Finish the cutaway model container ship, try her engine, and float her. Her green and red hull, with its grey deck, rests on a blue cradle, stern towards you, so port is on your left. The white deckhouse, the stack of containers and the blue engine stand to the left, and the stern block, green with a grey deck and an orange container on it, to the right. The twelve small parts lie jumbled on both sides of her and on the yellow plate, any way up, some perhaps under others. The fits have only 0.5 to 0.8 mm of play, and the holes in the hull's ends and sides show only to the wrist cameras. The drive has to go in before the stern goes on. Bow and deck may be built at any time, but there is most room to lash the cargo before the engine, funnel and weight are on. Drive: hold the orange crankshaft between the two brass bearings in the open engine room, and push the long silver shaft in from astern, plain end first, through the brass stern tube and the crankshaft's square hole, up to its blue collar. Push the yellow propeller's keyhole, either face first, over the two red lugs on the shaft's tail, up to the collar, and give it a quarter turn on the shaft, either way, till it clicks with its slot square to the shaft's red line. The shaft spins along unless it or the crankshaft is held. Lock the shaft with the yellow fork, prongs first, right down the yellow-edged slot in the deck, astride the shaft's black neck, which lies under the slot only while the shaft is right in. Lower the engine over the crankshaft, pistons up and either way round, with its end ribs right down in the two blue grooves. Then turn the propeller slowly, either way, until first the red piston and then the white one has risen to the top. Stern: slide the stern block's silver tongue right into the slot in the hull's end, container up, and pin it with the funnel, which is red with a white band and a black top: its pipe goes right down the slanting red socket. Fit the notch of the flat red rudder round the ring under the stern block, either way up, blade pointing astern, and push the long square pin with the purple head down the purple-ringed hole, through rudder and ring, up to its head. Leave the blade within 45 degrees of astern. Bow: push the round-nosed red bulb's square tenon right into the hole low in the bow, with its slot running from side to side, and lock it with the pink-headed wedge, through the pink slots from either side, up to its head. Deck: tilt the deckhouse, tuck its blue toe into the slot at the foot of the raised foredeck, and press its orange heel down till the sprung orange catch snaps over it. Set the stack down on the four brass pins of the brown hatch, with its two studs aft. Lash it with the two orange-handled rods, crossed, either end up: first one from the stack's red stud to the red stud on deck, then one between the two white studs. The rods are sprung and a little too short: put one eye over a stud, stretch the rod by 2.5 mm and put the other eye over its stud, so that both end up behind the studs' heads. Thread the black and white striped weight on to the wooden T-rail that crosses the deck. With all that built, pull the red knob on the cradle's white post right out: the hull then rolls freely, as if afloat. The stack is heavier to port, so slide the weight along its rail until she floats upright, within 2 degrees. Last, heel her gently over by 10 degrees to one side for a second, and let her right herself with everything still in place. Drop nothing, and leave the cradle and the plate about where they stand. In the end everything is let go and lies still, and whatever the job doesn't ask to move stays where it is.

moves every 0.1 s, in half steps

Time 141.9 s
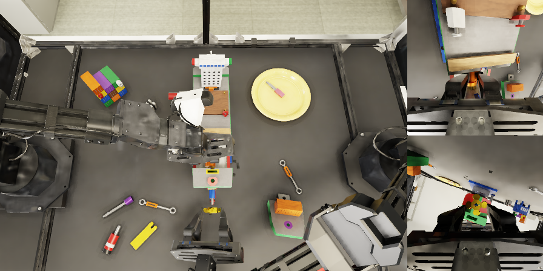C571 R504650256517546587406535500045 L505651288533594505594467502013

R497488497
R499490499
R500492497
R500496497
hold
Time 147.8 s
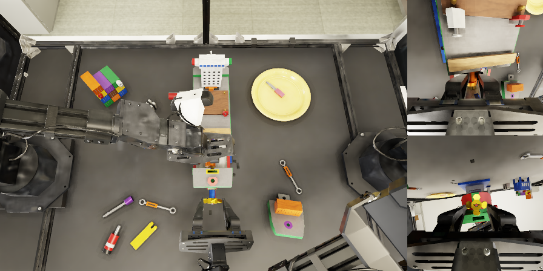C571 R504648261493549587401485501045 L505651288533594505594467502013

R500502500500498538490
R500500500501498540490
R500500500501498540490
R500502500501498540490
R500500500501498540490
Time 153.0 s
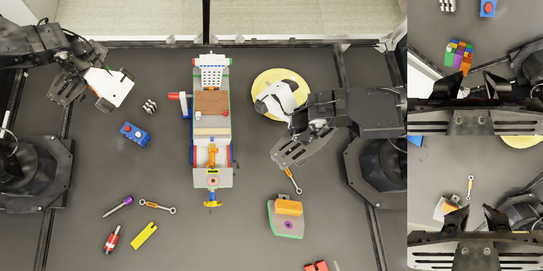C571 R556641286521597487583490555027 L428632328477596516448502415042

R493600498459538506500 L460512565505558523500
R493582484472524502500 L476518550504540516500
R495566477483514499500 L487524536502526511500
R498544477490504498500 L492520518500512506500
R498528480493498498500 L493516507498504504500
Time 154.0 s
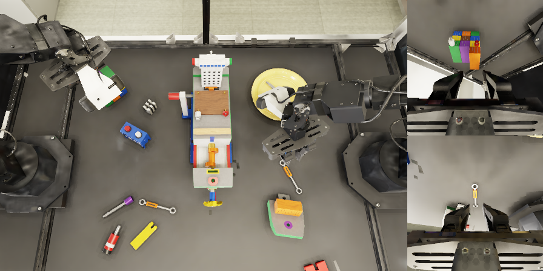C571 R555654286515594469591499542027 L424635338476594526427500432042

R497506491 L496504498
R499502493 L496502498
R499502496
hold
hold
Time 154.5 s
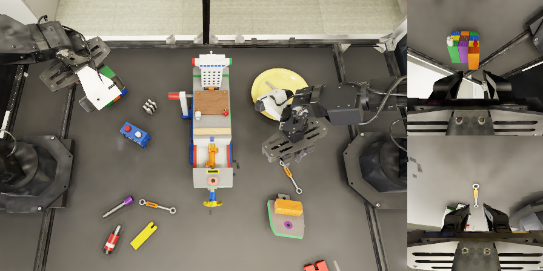C571 R555655285516594469590499543027 L423635337475593525427499431042

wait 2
L501520499
L501536499499498499500
L498548504
L493554510
L493544512
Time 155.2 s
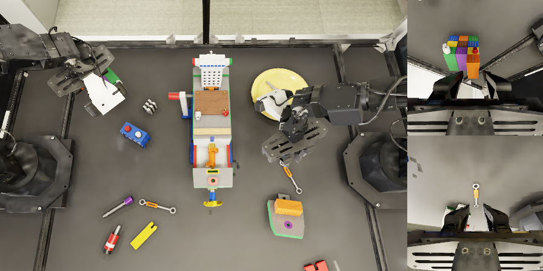C571 R555655285516594469590499543027 L423644338475594524427498432042

L494532511501500499500
L496520507
L497512506
L499510501
L500508503
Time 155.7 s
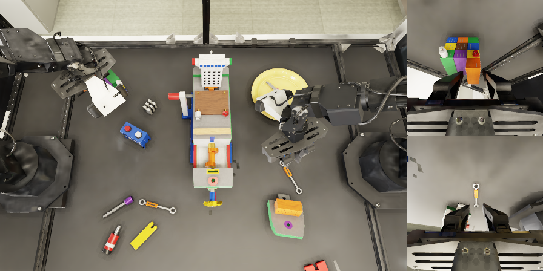C571 R555655285516594469590499543027 L422648339475594524427498432042

L500504503
hold
hold
hold
hold
L500500500501500499460
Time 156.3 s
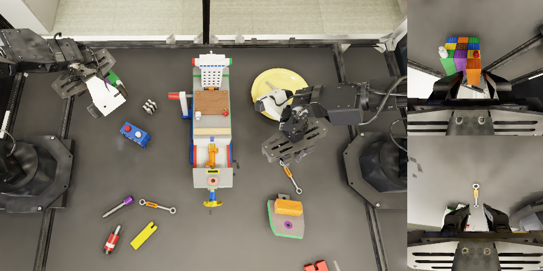C571 R555655285516594469590499543027 L422648339475594524427498432035

L500500500500500500460
L500500500500500500473
L500500500499500499476
L500500500500500500476
L500500500500500500476
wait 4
L506476503503502497490
L511452506503502494490
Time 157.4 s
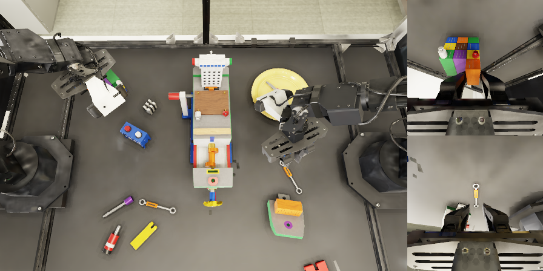C571 R555655285516594469590499543027 L422647339475594524427498432026

L520428495503506494490
L529414487504508496490
L551404461504514496490
L570398437503518494490
L590398424502524496490
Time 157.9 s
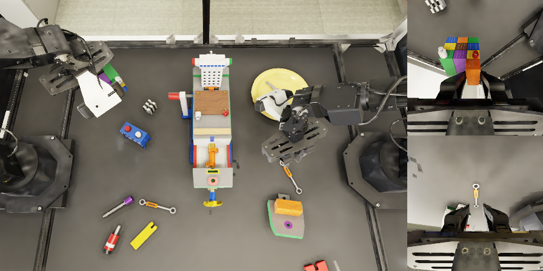C571 R555655285516594469590499543027 L429631332478594526422499437026

L596402421501526499490
L606404426500530500490
L614406432499532499490
L624414442500536497490
L629418451503538497490
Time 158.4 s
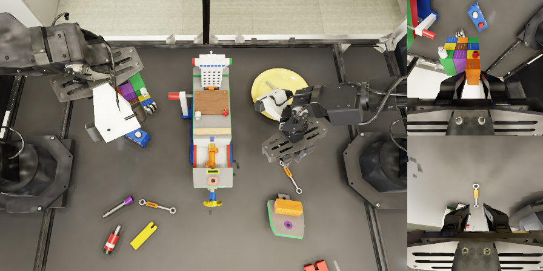C571 R555655285516594469590499543027 L452612318484594530410498457026

L637426459503540497490
L643432465503540497490
L643450484503540497490
L644462496502540496490
L625482520502534496490
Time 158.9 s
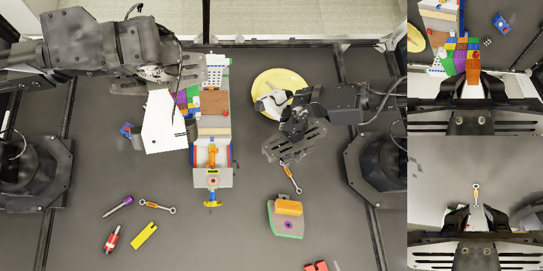C571 R555655285516594469590499543027 L482604314492594533401497486026

L609496535502528493490
L581506537502520493490
L561512539503512492490
L533514524503506494490
L515516510
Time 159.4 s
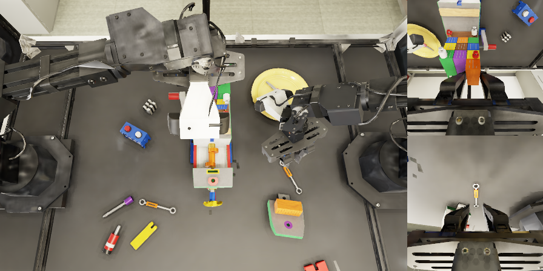C571 R555655285516594469590499543027 L496610321496594534400497497026

L506502503
L501496501
L500488500
L497486500
L499486501
L500486500
L500484500
L500488500
L500488500
L500486500
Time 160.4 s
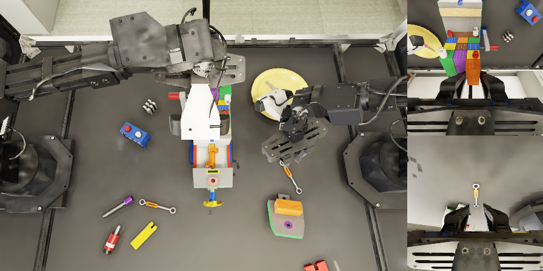C571 R555655285516594469590499543027 L497612321497594535400498498026

L500490500
L500492500
L501496499
hold
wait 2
L501500499499502501490
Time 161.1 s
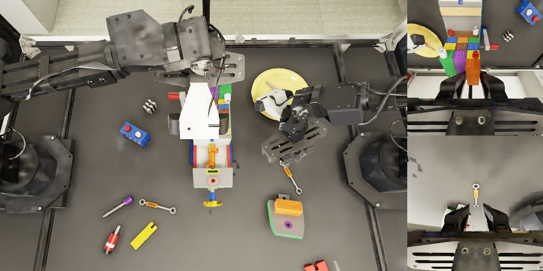C571 R555655285516594469590499543027 L497611321498594535400498498026

L503498500
L501504499
L503510497
L502510496500500500490
L502510496
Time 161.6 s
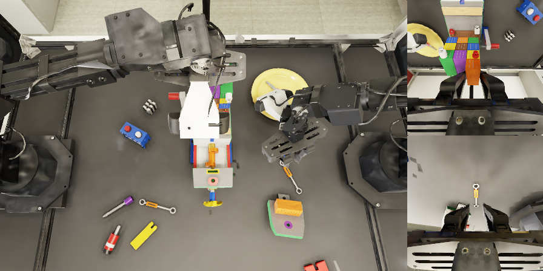C571 R555655285516594469590499543027 L497610321499594535400500499026

L500508494
L496508493
L496514496
L497520497
L496520498
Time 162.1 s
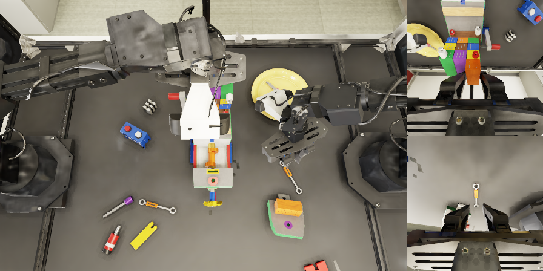C571 R555655285516594469590499543027 L498611321499594535400500499026

L496516498
L496510496
L496508496
L496506496
L496506496
L496506498
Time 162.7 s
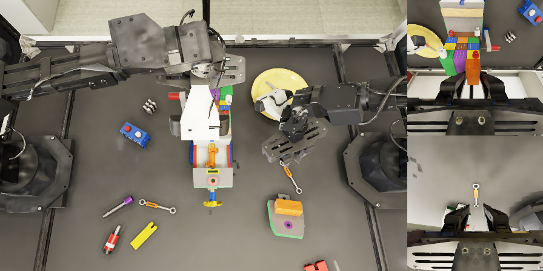C571 R555655285516594469590499543027 L497612321499594535400499499026

L497504497
hold
hold
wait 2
L499502496500500503490
L499502496
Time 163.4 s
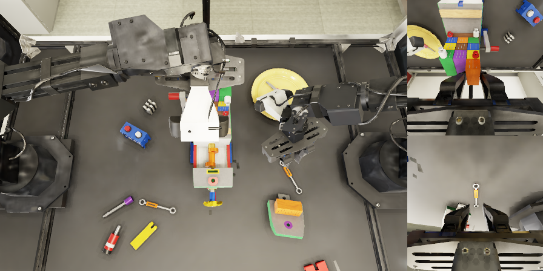C571 R555655285516594469590499543027 L497613320498594535400498498026

L499504499
L500506500
L500506500
L500508500
L500508500
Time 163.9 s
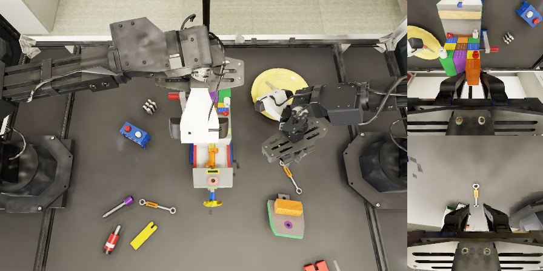C571 R555655285516594469590499543027 L497614320497594535400498498026

L499510499
L500508500
L500508500
L500508500
L500508500
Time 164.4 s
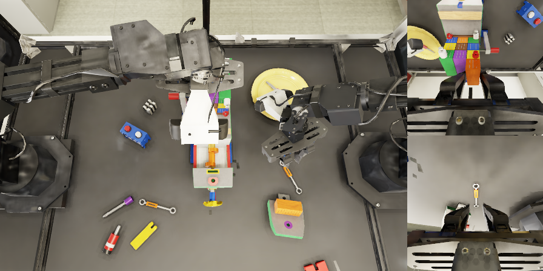C571 R555655285516594469590499543027 L497615320498594535400498498026

L500510500
L500506500
L499506499
L499506499
L499504499
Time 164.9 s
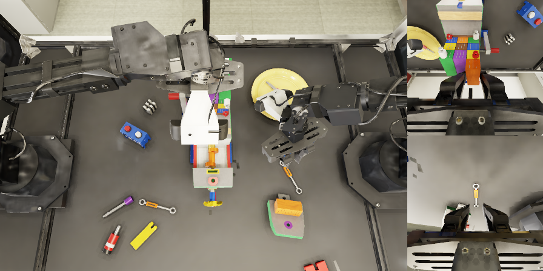C571 R555655285516594469590499543027 L497615320498594535400498498026

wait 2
R500516497508498506500 L500500500500500500522
R503536494517498506500 L501500499500502500522
R506548489515498508500 L501502499500502500518
R509554486510500505500
R510548490 L503484494
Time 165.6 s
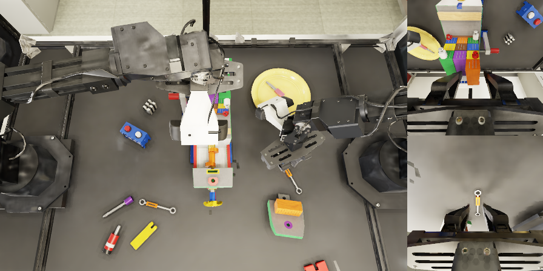C571 R555663284511597476590500543027 L497615320498594535400498498047

R510538493 L507470490500502497500
R510526496 L509456483
R511518495 L508448479
R510516496 L475446477497480497500
R509514495 L444446470493458493500
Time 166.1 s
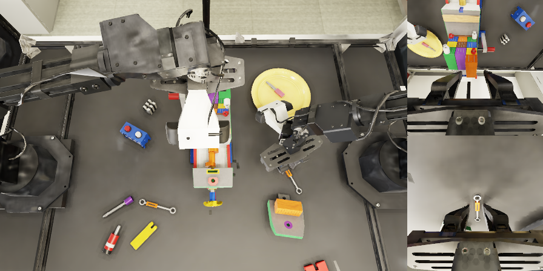C571 R555667283511597477591500542027 L494607316496594534400499491047

R509512495 L400460473489424485500
R509508495 L366482474484400482500
R509506495 L352506471481390482480
R509504495 L349524474481386482480
R509504497 L351540472481388482488
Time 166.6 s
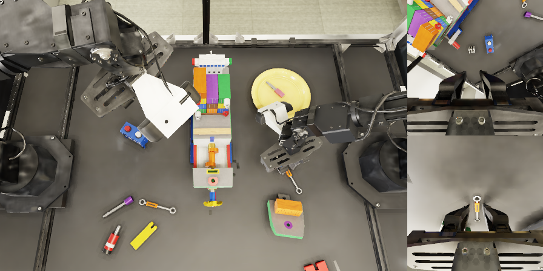C571 R556668283511597477591500542027 L465604308491598518437508423028

R507504499 L355550471482390481500
R504504499 L368560473482398484500
L381568475484408485500
L406568481486426488500
L426566485489438491500
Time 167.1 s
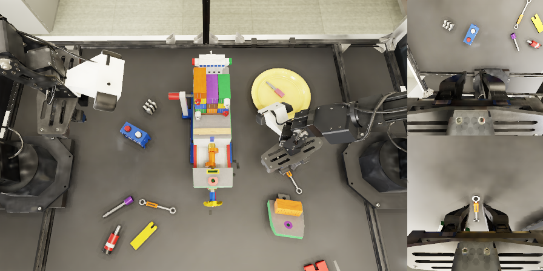C571 R556668283512597477590499543027 L437615302499600503504503400027

L454562491492458497500
L473556495494474500500
L490538498494488503500
L497522503496494504500
L500512506498496504500
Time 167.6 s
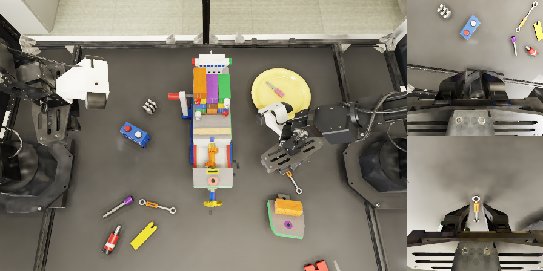C571 R556668283512597477590499543027 L432621300501600500518500402027

L501512504
L504512504
L503512506
L501510504
L500506503
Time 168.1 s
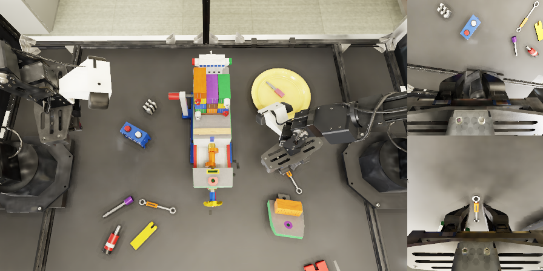C571 R556668283512597477590499543027 L432622300500600499519499402027

L500504503
hold
hold
hold
hold
R500498500500500500473
